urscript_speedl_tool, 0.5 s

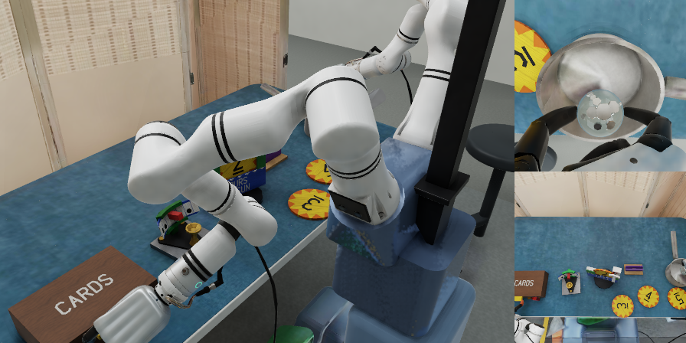R 237 656 1404, 9 99 15, -80 -2 60, 53, tips 1 88 130, -11 133 158, -18 81 95, -35 85 84, -51 84 72. L -260 685 548, -59 65 48, -63 0 -77, 59, tips 3 83 135, 20 132 160, 26 76 99, 42 76 86, 54 81 69. Camera 762, 0 55 84, 100 0 0

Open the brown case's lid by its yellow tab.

speedl(in_tool([0.012, -0.002, 0.112, 0.00, 0.00, 0.00]), a=5) # right
rq_move(245) # right
set_thumb([0.000, 0.000, 0.000]) # right
set_index([0.000, 0.000, 0.000]) # right
set_middle([0.000, 0.000, 0.000]) # right
set_ring([0.000, 0.000, 0.000]) # right
set_little([0.000, 0.000, 0.000]) # right
speedl(in_tool([-0.015, 0.000, 0.023, 0.00, -0.03, -0.01]), a=5) # left
rq_move(255) # left
set_thumb([-0.002, 0.008, -0.010]) # left
set_index([0.001, -0.015, -0.002]) # left
set_middle([0.000, 0.000, 0.000]) # left
set_ring([0.000, 0.000, 0.000]) # left
set_little([0.000, 0.000, 0.000]) # left
